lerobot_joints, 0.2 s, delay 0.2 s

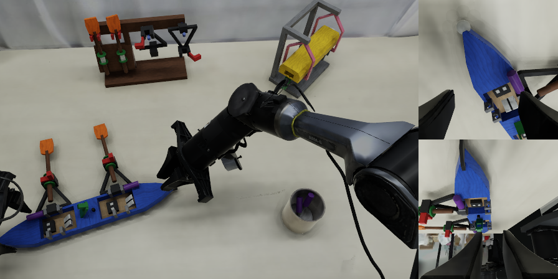R joints 37 116 -78 56 57 76, 257 70 125, -25 67 -70, -95 -31 3, 20. L joints 32 83 -33 -16 50 -40, 181 353 82, 4 -20 -98, 98 -18 8, 67. Camera -12 7 713, 52 -2 -85, -2 -100 2
{"right_j1.pos": 37.4, "right_j2.pos": 116.3, "right_j3.pos": -77.9, "right_j4.pos": 56.2, "right_j5.pos": 57.2, "right_j6.pos": 76.0, "right_grip.pos": 20, "left_j1.pos": 31.6, "left_j2.pos": 82.8, "left_j3.pos": -33.4, "left_j4.pos": -15.6, "left_j5.pos": 49.7, "left_j6.pos": -39.9, "left_grip.pos": 67}

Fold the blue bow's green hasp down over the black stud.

{"right_j1.pos": 35.2, "right_j2.pos": 130.4, "right_j3.pos": -82.6, "right_j4.pos": 75.8, "right_j5.pos": 59.8, "right_j6.pos": 56.0, "right_grip.pos": 19, "left_j1.pos": 26.0, "left_j2.pos": 79.9, "left_j3.pos": -34.3, "left_j4.pos": -10.9, "left_j5.pos": 49.2, "left_j6.pos": -30.5, "left_grip.pos": 68}
